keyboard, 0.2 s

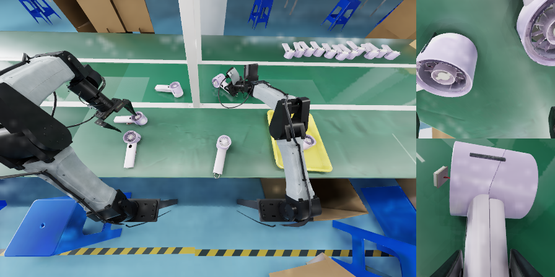R 131 513 620, -52 54 66, 68 -20 70, 34. L -365 445 300, 29 95 -13, 43 -1 90, 97. Camera 550, 2 90 44, 100 -2 0

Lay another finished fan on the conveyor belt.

R> z31
